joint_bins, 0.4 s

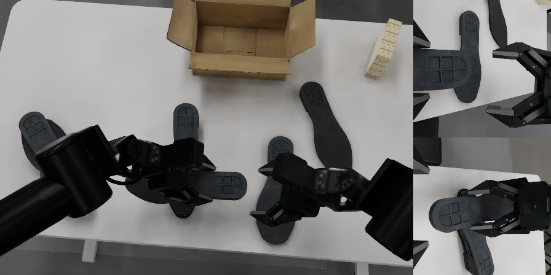R joints -57 -53 78 -109 -40 27 34, 406 -55 145, 5 70 -71, 100 -6 1, 79. L joints -36 45 -54 -106 20 33 -47, 416 48 121, 5 -71 -70, -100 -6 -1, 57. Camera 142 6 1094, 36 5 -93, 15 -99 0

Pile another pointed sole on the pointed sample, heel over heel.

140 116 117 131 105 134 93 191 153 128 155 111 152 159 183 65
